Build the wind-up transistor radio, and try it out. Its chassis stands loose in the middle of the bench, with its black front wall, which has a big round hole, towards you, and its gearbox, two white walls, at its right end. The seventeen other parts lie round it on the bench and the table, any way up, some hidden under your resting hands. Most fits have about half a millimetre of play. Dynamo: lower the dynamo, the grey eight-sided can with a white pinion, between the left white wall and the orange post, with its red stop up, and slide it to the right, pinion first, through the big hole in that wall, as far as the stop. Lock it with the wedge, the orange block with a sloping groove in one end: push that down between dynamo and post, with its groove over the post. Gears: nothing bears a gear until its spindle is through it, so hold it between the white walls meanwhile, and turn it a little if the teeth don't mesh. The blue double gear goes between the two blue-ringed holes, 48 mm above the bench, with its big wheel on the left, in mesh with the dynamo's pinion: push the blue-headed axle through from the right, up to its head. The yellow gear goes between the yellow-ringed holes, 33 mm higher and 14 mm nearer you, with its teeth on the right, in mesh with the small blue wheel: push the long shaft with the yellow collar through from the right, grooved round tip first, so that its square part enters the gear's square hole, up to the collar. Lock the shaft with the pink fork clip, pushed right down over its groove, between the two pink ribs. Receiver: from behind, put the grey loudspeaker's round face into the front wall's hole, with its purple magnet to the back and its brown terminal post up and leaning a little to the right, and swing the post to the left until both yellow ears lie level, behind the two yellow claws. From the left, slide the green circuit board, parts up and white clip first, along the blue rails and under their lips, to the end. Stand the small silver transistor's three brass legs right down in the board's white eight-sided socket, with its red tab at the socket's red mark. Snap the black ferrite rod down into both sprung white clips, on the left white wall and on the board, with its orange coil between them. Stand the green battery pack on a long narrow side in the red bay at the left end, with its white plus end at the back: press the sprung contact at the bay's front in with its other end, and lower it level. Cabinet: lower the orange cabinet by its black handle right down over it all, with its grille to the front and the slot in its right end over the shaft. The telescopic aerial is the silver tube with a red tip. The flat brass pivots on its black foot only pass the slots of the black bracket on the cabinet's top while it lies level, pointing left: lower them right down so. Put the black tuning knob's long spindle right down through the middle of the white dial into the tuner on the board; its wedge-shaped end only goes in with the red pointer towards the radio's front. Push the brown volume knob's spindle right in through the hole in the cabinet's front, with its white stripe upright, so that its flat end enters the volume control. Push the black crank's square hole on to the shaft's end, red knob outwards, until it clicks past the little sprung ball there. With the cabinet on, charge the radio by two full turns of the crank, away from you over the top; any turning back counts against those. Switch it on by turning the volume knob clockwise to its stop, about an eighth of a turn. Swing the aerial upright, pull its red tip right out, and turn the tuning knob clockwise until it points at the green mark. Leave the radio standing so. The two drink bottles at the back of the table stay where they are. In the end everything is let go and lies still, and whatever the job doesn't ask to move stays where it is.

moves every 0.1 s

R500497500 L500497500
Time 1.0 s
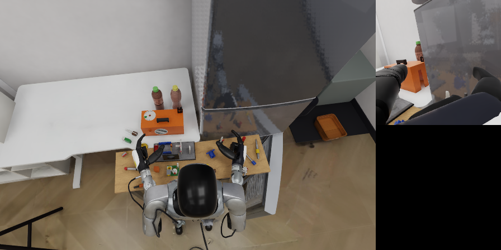C562 R551747356440477576575516564103e553734257 L454746350553490584415497553103e462733253

R500494500 L500494500
R500491500 L500491500
R500490500 L500490500
R500490500 L500490500
R501491500 L499490500
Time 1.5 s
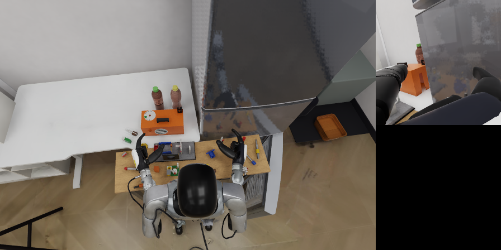C562 R551744356440477576575516564103e554734256 L455743350553490584415497553103e462732252

R501491500 L499489501
R502491500 L499489501
R502490500 L499489500
R502490500500501498500 L499490500
R504488499500501494500 L499490500500500502500
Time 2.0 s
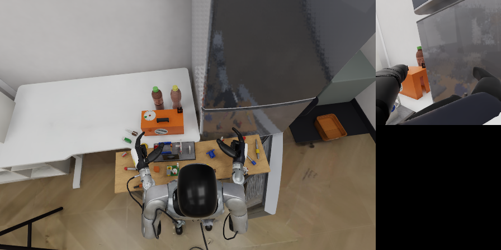C562 R551740356440477576575516564103e555733255 L455739350553490584415497553103e461731250

R507486499501502490500 L498490500500499503500
R515485497501503483500 L493486497500497507500
R522485496502504478500 L487482495500495511500
R528486495502504476500 L476482490500494517500
R530487495502504477500 L467483486499493520500
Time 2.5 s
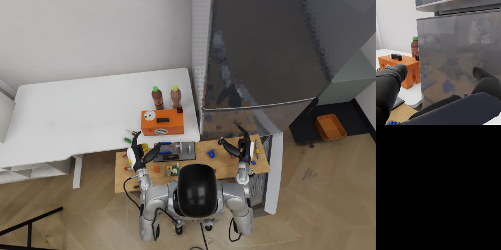C562 R558735355438490578578496562103e560730254 L450735348550498587414488549103e460729247

R524489496502504483500 L471487488500494517500
R523489496502503483500 L470487487500495517500
R524489495502503482500 L467489484499495518500
R524490495501502483500 L468490484499495517500
R525492495500503482500 L467490483498495517500
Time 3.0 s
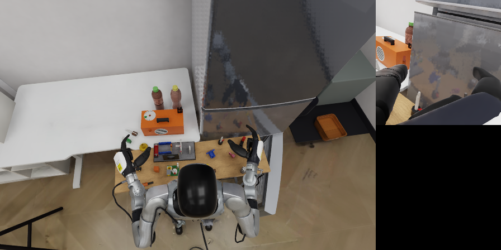C562 R565731353439501579577478560103e564728252 L439732342544510589415471545103e457724243

R528492494500503480500 L464491480497495519500
R524493495500503483500 L469491483498496517500
R526492495500502481500 L469490481497496519500
R528491494500503479500 L466490478496495521500
R530490492499503475500 L465488475495496524500
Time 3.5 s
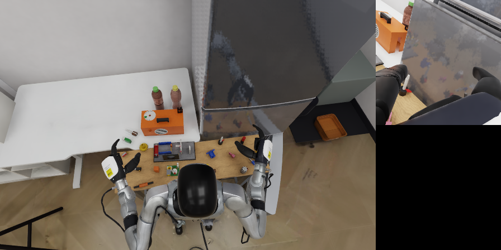C562 R574729351442518580569458559103e568723251 L427729333535526590424452543103e454717238

R530489492499503475500 L465487476495496525500
R529489493499502474500 L469487477494496525500
R528490493499502474500 L471487478493496525500
R527491493498503474500 L475488481492497525500
R527491493498503475500 L477489485492498525500
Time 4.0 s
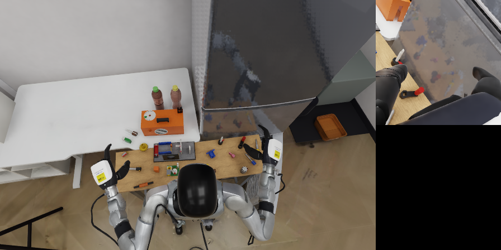C562 R582727348451539578550439562103e572718250 L419727324522546586442435550103e453710234

R524490495498503476500 L489492492495500517500
R521490497499503479500 L498494498499501508500
R519491497499503482500 L503495501501501503500
R516491498500503488500 L501495501
R510492499501502493500 L498496499
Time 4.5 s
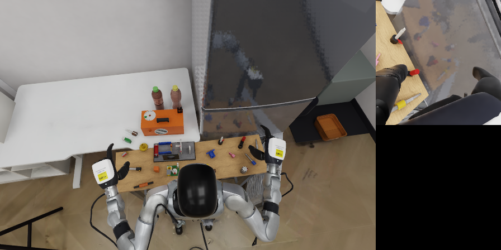C562 R585726347461552576535431564103e574715249 L421726324521551584450432553103e453709234

R506493500501502497500 L494495498
R503494500501501498500 L492495498
R501496500501500498500 L491495498
R501499499 L491496497
R502498499501500499500 L492496497
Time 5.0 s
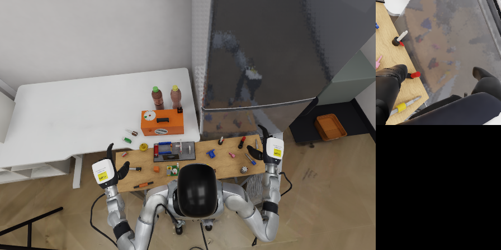C562 R583726347460552575533431565103e574715249 L420726324520550584450431553103e453709234

R505496500 L494497498
R508495500 L496499499
R510495500501503499500 L498499499
R511495500501503499500
R510495500501503499500
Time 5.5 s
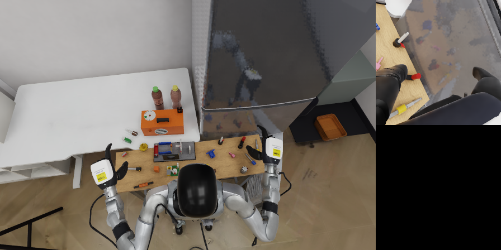C562 R582726348459551575532431565103e574716249 L419725324518550584450431552103e453709234

R509495499501503498500
R507496499
R505498500
hold
hold
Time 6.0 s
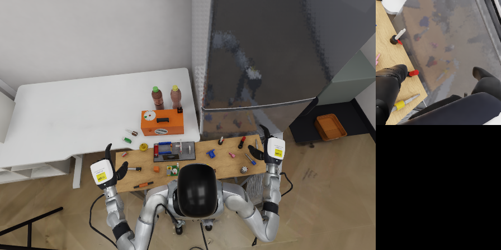C562 R584725347461551577533430564103e574715249 L419725324518550584450431552103e453709234

hold
R500498500500500500460
R500496500499500501460
R500495500499501501469
R499496500498501502488
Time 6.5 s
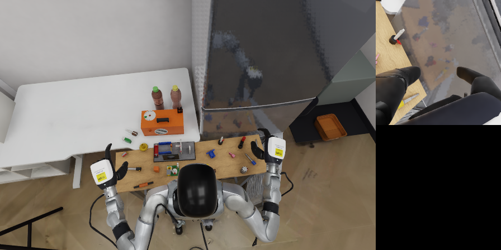C562 R584724348462552577534431564053e574715249 L419725324518550584450431552103e453709234

R499498501495506505495
R500500502491510508500
R500512499488514510500
R501524495487515511500
R499536488487515512500
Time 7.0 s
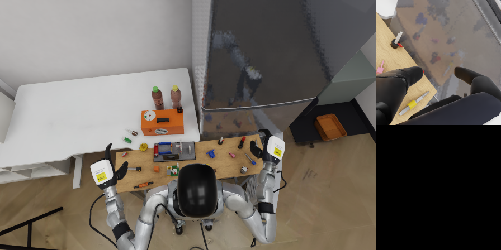C562 R584726347468556576553444564049e573715247 L419725324518550584450431552103e453709234

R497542483487514512500
R497532485490510508500
R496530483491509507500
R496531479492509507500
R495531478492509508500
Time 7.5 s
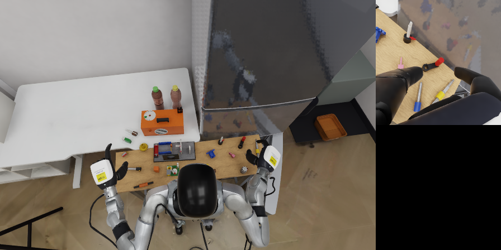C562 R584740339472563573570462560049e567717244 L419725324518550584450431552103e453709234

R493530476492508508500
R492529474492508508500
R491529472492509508500
R490530470492509508500
R489529470492509509500
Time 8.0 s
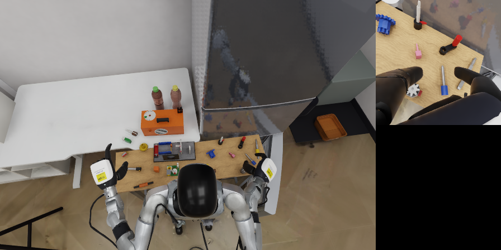C562 R582752327474567569583478552049e560716238 L419725324518550584450431552103e453709234

R488529469493508509500
R490518481495505506500
R489519483496505506500
R489520483495505507500
R489522480494506508500
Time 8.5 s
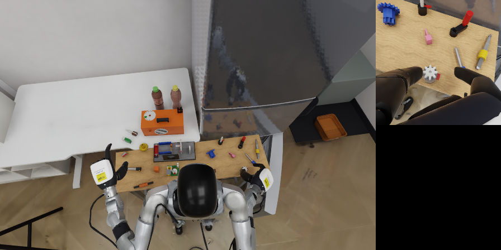C562 R580760318475570567590490543049e554714235 L419725324518550584450431552103e453709234

R490520483494505507500
R491515488496503505500
R491515492496503504500
R491515494496503505500
R491515495496503505500
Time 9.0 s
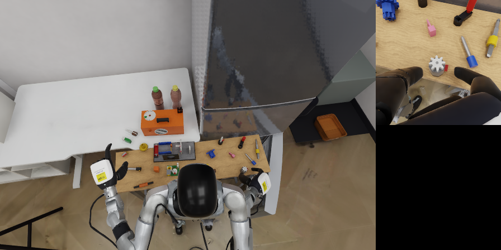C562 R579765315476571566593497537049e551715235 L419725324518550584450431552103e453709234

R491513497497502504500
R490513499497502504500e493509505
R491510500498501503500
R496507498
R499506497498499500500
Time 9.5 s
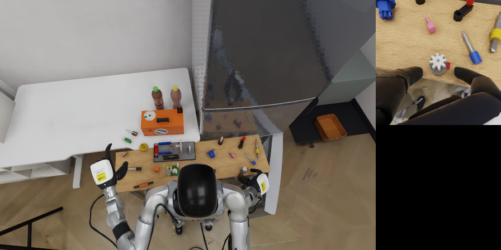C562 R578768315476571566594501534049e550718237 L419725324518550584450431552103e453709234

R500504498
R498503499
R495502500
R494503500
R494502500
R494503499
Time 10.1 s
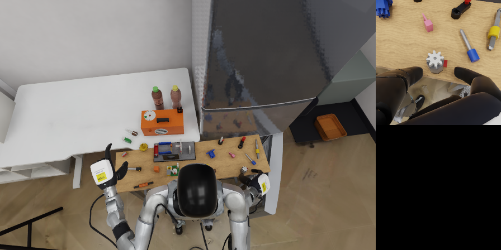C562 R579768315477572565594501533049e550718237 L419725324518550584450431552103e453709234

R494502499
R496501500
R498501500
hold
hold
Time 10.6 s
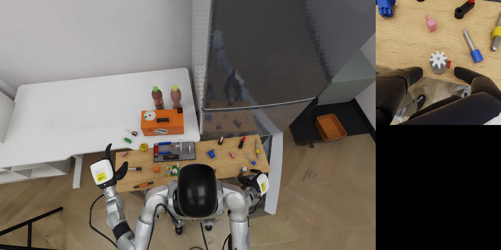C562 R578769315475572565594501535049e550718237 L419725324518550584450431552103e453709234

hold
R498505504500501500500
R496509508500502499500
R497510507
R498511504
R498509504
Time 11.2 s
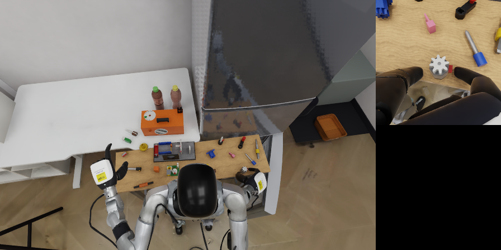C562 R577771318477572565594500533049e550721239 L419725324518550584450431552103e453709234

R498508505
R498507504
R499507504
R499508504
R500506503
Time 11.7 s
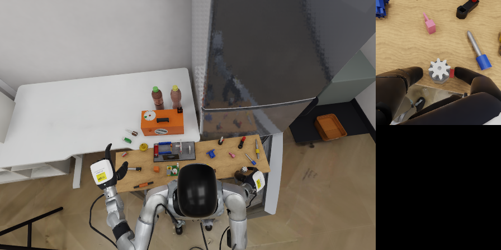C562 R576774320477572565594501533049e550724241 L419725324518550584450431552103e453709234

R500504501
hold
hold
hold
hold
R500500501501500499460
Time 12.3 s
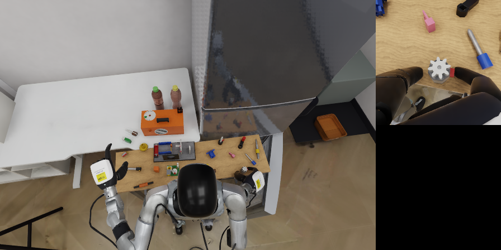C562 R576775320477573565594500533039e550724242 L419725324518550584450431552103e453709234

R500500501501500499460
R500500501500500500476
R500500500500500500476
R500500500500501500476
hold
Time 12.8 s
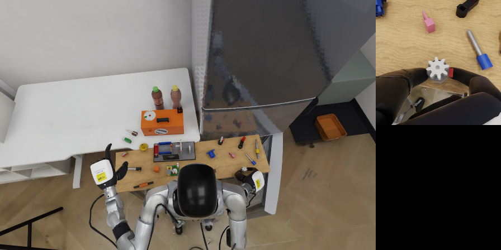C562 R576775320478572565595500533029e549724242 L419725324518550584450431552103e453709234

hold
hold
hold
R501495499 L500497501499502499460
R501491498 L500494501498504499460
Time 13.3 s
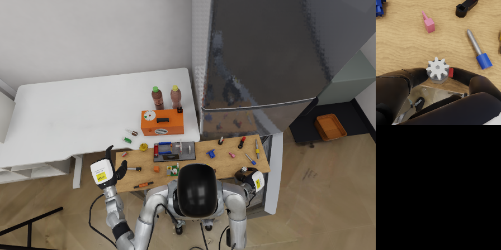C562 R576775320478572565595500532029e549724242 L419725324520551584451431553074e452708234

R501488497 L503489505496509498466
R503487497 L506486508495513497487
R503488498500499499490 L513487513494517495495
R503490499 L518490515494518494500
R502493499501498499490 L522494517494519494500
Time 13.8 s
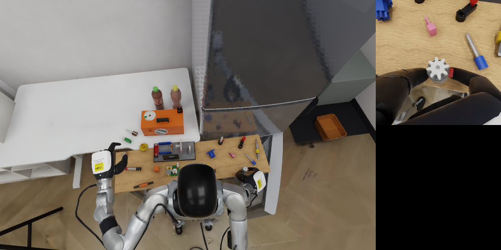C562 R576770319477572565594500533029e550722240 L425721329541558570463440571048e442701239

R502494499501498499490 L524496517494519495500
R501494500502497499490 L528499517494519495500
R500495501502497499490 L531502517493519494500
R500494502503496499490 L533504517493519494500
R500494502502495499490 L533505516493520494500
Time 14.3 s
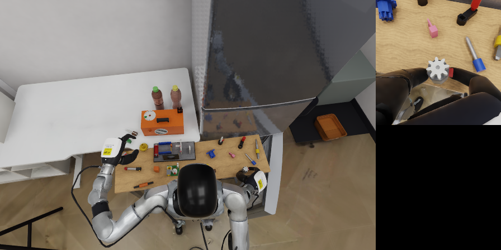C562 R576768319476571566593498537029e550720238 L439722337564561547485451586048e432697250

R498493502503493498490 L533507514493519494500
R496491502504491498490e500489493 L534508512492519495500
R497493502504493499490 L521506507495511496500
R495491505505491498490 L522506506494512496500
R493490506505489497490 L526507508494514496500
